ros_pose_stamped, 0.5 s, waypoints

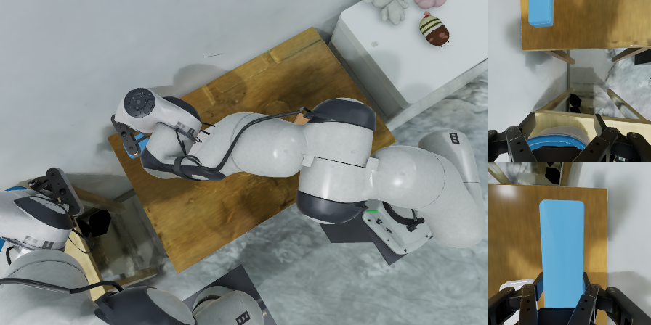R 551 197 57, 17 5 -98, 98 -3 17, 57. L 465 494 162, 17 -6 -98, -99 -1 -17, 88. Camera 125 140 1103, 20 -12 -97, -51 -86 0
right_pose: {position: {x: 0.5512, y: 0.1974, z: 0.0567}, orientation: {x: 0.712, y: 0.697, z: 0.078, w: 0.043}}
right_gripper: {position: 0.0575}
left_pose: {position: {x: 0.4652, y: 0.4944, z: 0.1618}, orientation: {x: -0.705, y: 0.704, z: -0.083, w: 0.037}}
left_gripper: {position: 0.0877}

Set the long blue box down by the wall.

right_pose: {position: {x: 0.5687, y: 0.2114, z: 0.0512}, orientation: {x: 0.703, y: 0.704, z: 0.072, w: 0.073}}
right_gripper: {position: 0.0177}
left_pose: {position: {x: 0.4606, y: 0.5093, z: 0.1605}, orientation: {x: -0.705, y: 0.701, z: -0.077, w: 0.071}}
left_gripper: {position: 0.0875}
